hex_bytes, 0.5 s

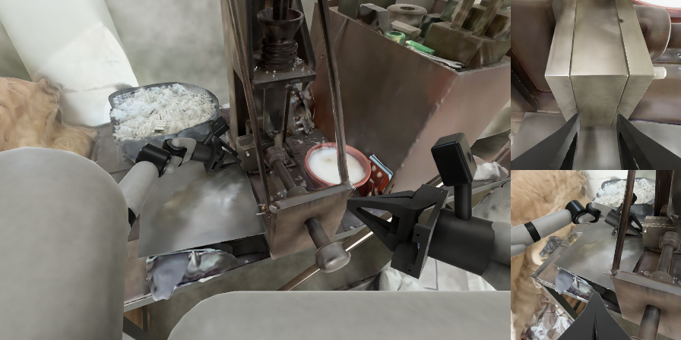R 133 278 201, -73 30 61, 68 25 69, 0. L -61 507 539, 82 50 28, 33 -1 -94, 32. Base. Camera 640, 0 72 70, 100 1 0

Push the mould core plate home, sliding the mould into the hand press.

800800800800800800FFF8677EF8BC80A7E680AA4A800800807
